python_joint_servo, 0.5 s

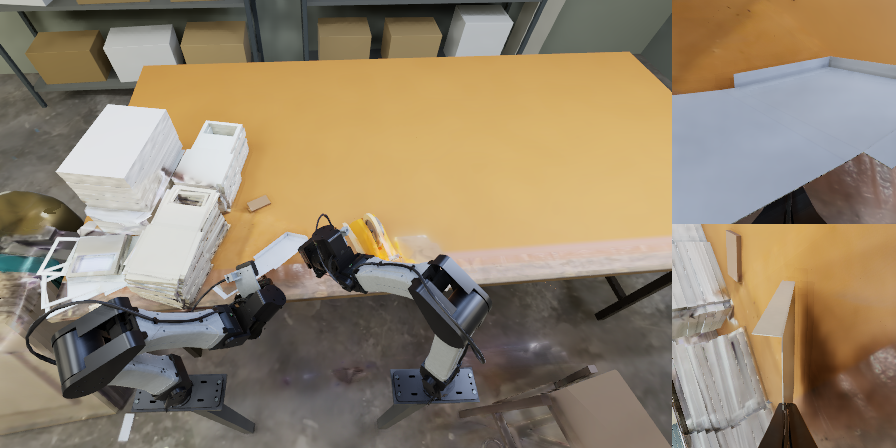R joints 44 99 52 13 1 91, 339 19 107, 59 57 -57, -42 -38 -82, 1. L joints -58 81 25 10 -46 -63, 261 122 78, 86 -3 -50, 19 -90 38, 0. Camera -157 -36 947, 57 -4 -82, -3 -100 3
right.servo_j([0.776, 1.732, 0.908, 0.220, 0.011, 1.589])
right.gripper.move(0.001)
left.servo_j([-1.009, 1.408, 0.438, 0.169, -0.800, -1.098])
left.gripper.move(0.000)

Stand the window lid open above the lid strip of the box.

right.servo_j([0.776, 1.732, 0.909, 0.220, 0.013, 1.593])
right.gripper.move(0.000)
left.servo_j([-0.846, 1.343, 0.512, 0.186, -0.630, -0.928])
